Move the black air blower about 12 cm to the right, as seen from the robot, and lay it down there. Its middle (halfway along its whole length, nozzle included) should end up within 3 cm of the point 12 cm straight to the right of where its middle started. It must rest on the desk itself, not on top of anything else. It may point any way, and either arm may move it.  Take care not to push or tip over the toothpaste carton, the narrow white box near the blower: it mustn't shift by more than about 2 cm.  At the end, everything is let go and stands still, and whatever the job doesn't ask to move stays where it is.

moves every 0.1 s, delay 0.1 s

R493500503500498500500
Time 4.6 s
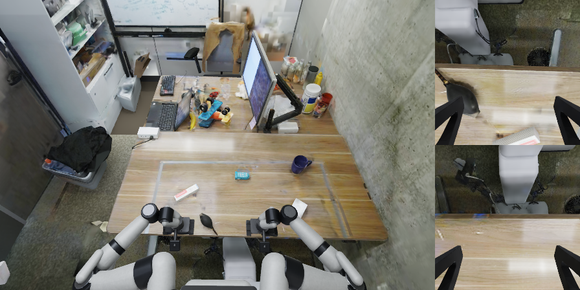C550 R550776347502600500400502502089e606718287 L459772347505600502400505500089e397718286

R486499506500495500500
R474499511501491500500
R467497517502488499500e482507532
R456497521502485500500e476497543
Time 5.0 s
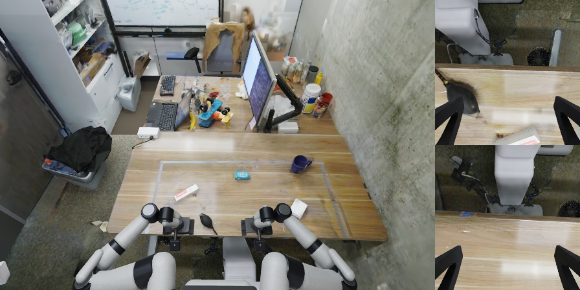C550 R540778348501600497400501492089e601722294 L459772347505600502400505500089e397718286

R454493527503484501500
R447493529503483502500
R444497526502481501500e457495549
R442500525502480500500
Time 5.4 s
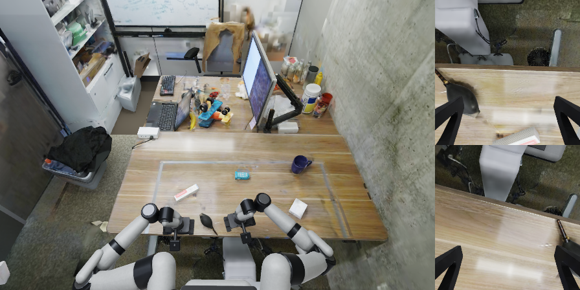C550 R518779358500600498406500466089e584723313 L459772347505600502400505500089e397718286

R441499527503481501500
R443503524502482501500
R447507520501482500500e442491532
R455509517501484500500e446491524
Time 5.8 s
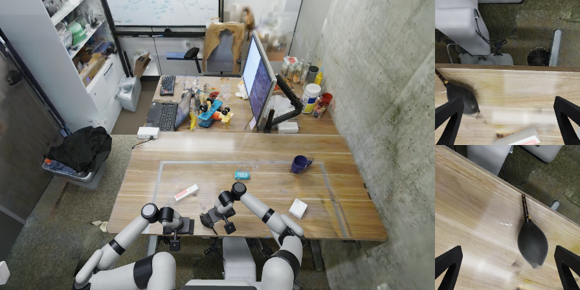C550 R499782366500600499416500446089e566723325 L459772347505600502400505500089e397718286

R459509515501486501500
R470510511501490501500
R479511505500493502500
R490507501499496501500e487500502
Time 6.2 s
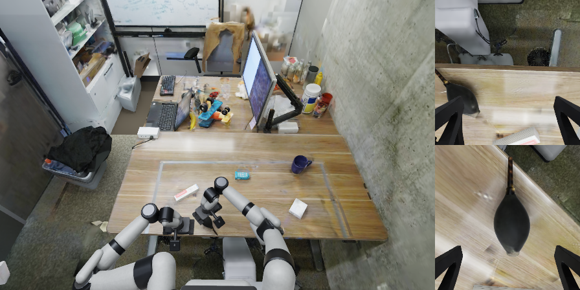C550 R486785371500600501425500433089e550722331 L459772347505600502400505500089e397718286

R497503500e497495502
R502499502
R502499502
hold
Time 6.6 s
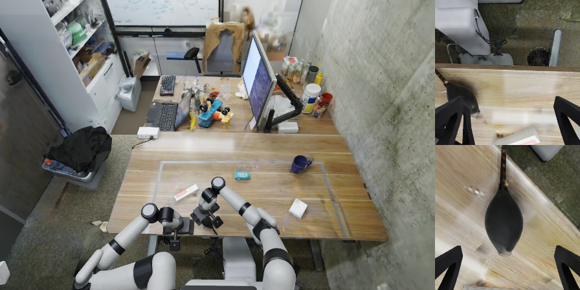C550 R485786371499600500426499433089e547723331 L459772347505600502400505500089e397718286

hold
hold
R502500501
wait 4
R501506501
R501512502
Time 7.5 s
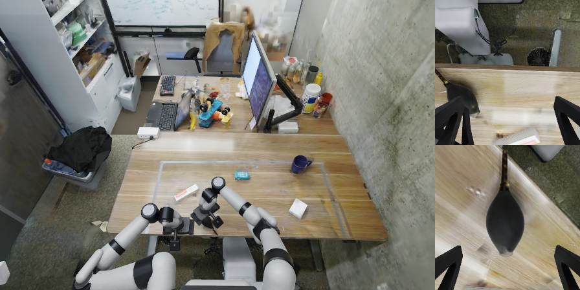C550 R486788372500600501426501433089e546724331 L459772347505600502400505500089e397718286

R499520501499499501495
R498524500499498501495
R498524499499499501491
R498523498499499501494
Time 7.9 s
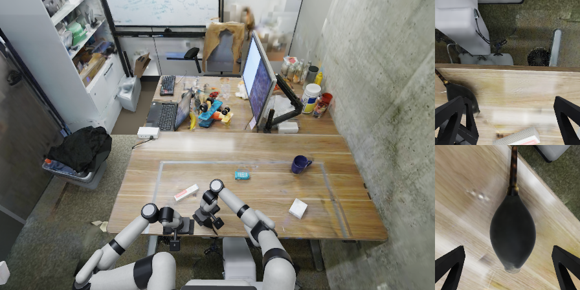C550 R487796373501600502426502432081e545727330 L459772347505600502400505500089e397718286

R497519497498500502491
R496515497499500501494
R496510498499500501491
R496508497499499501494
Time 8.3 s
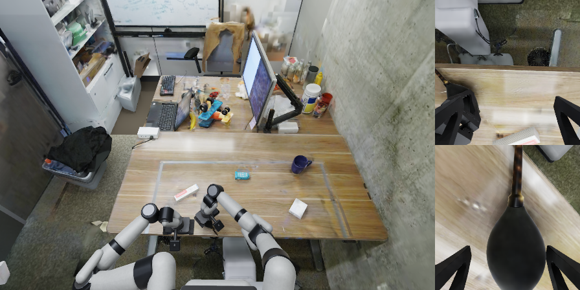C550 R486803373500600501426501432069e543730328 L459772347505600502400505500089e397718286

R498503498499499501469e501495502
R499500498499500501472e502493503
R501499501500500500485
R502500501500501500495
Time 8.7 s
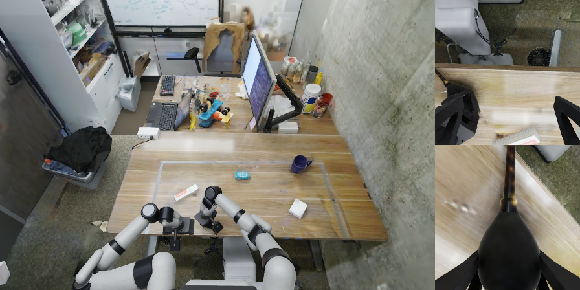C550 R486804371499600500427499431043e543730328 L459772347505600502400505500089e397718286

R500500500500501500495
R500500500500500500495
R501500501500500500505
hold
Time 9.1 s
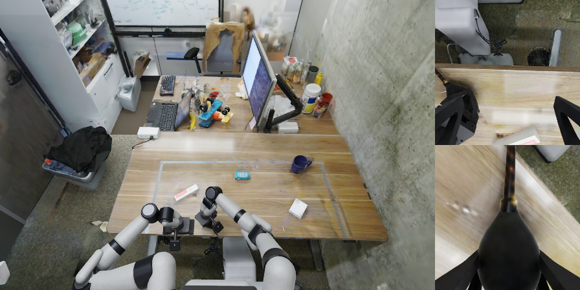C550 R486804372499600501427500432043e543730328 L459772347505600502400505500089e397718286

hold
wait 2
R500493500
R501486500
R513479504
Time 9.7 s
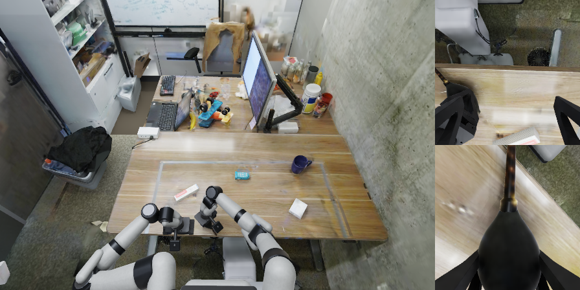C550 R485801371497600498426497432043e545728329 L459772347505600502400505500089e397718286

R524476505e525466508
R536482506502501498500e533470504
R544486508
R548498507
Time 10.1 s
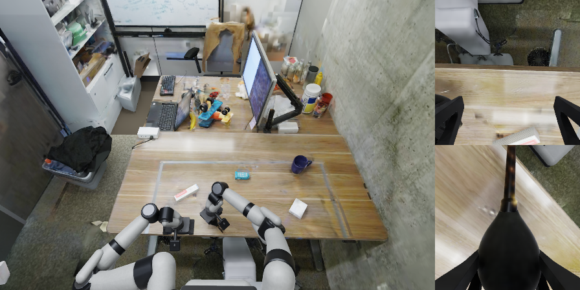C550 R497793373499600500427499432043e555720330 L459772347505600502400505500089e397718286

R548506503
R540516500e524505490
R533521498e519503491
R520520498
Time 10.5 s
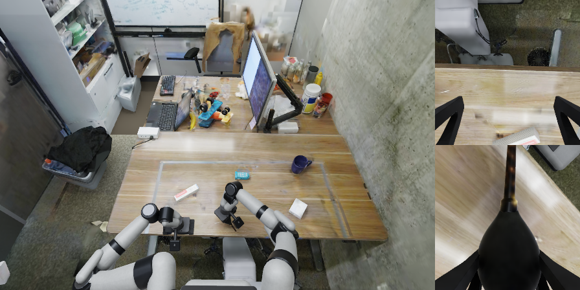C550 R514799373500600499427499432043e564722327 L459772347505600502400505500089e397718286

R509516501
R500513500
R498511499e497488504
R497507500e496482506
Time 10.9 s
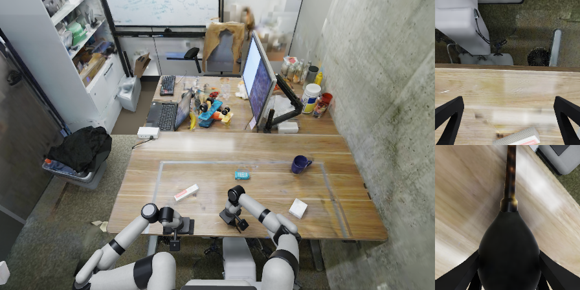C550 R516804374499600500426499432043e566722326 L459772347505600502400505500089e397718286

R500502502
R500502501
R498503498
R498502499
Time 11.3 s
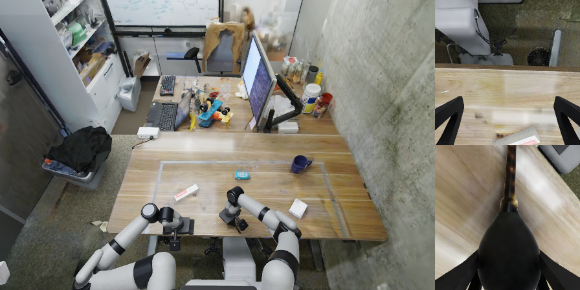C550 R516804374499600500426500432043e566719327 L459772347505600502400505500089e397718286

R498502499
R499502499
hold
hold
hold
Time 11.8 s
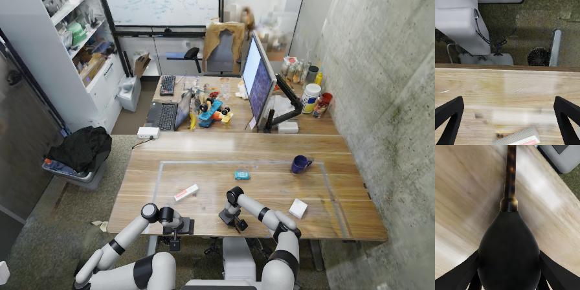C550 R516804374499600500426500432043e565719327 L459772347505600502400505500089e397718286

R500500500500499500523
R500500500500500500523
R500500500500500500515
hold
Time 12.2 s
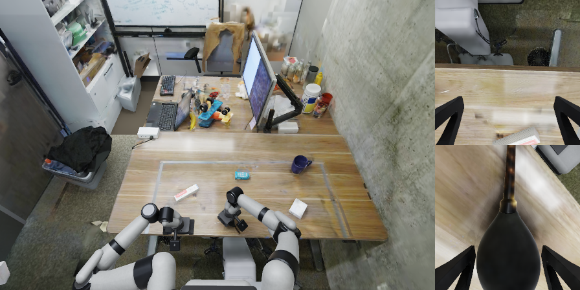C550 R515804374499600500427499432065e565719327 L459772347505600502400505500089e397718286

hold
hold
hold
R500493501500500500515
R500486501501500500515
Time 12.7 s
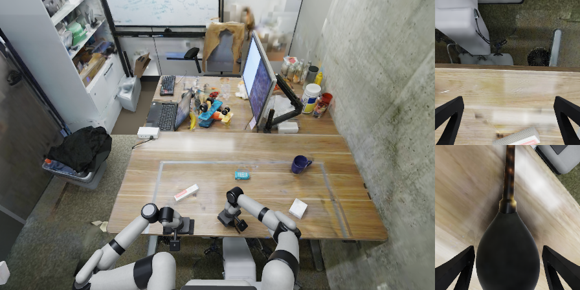C550 R515804373498600499426498432075e566717327 L459772347505600502400505500089e397718286

R501476499500500499519
R503466502500500499512e505467505
R503463504501500499507e504460505
R503463505
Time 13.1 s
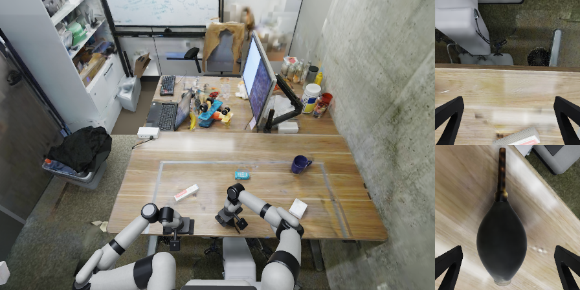C550 R514791374498600499426498432089e567710328 L459772347505600502400505500089e397718286

R505472505
R504481500
R503491497e501485500
R503497497e500489500
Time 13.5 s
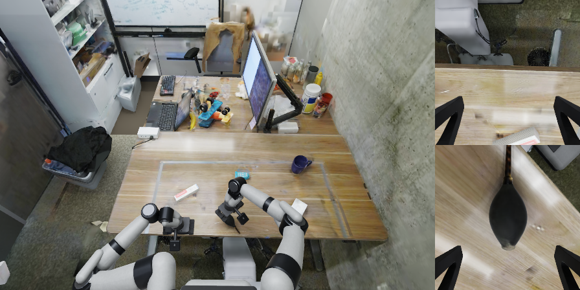C550 R515785374500600500426500432089e568703328 L459772347505600502400505500089e397718286

R501498500
hold
hold
hold
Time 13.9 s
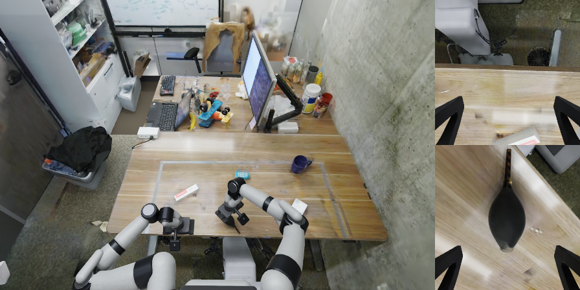C550 R515785374500600500427500432089e567701328 L459772347505600502400505500089e397718286

hold
hold
hold
hold
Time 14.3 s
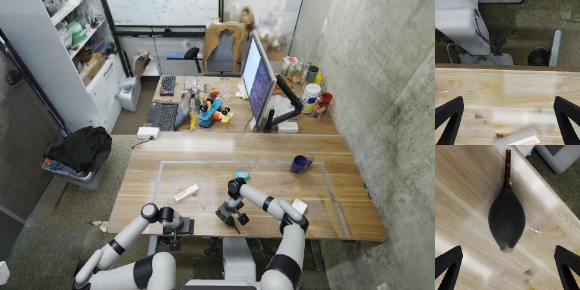C550 R515785374499600500427499432089e567701328 L459772347505600502400505500089e397718286

hold
hold
hold
hold
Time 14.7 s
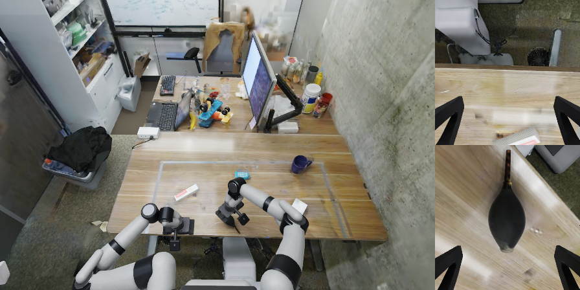C550 R515785374499600500427499432089e567701328 L459772347505600502400505500089e397718286

hold
hold
hold
hold
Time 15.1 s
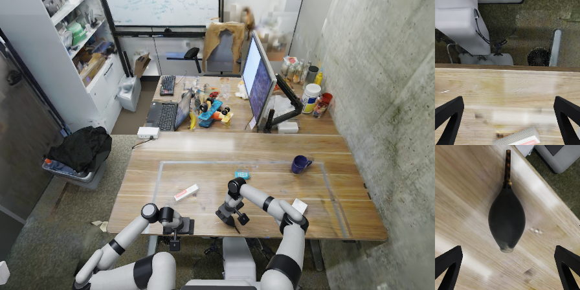C550 R515785374499600500427499432089e567701328 L459772347505600502400505500089e397718286

done
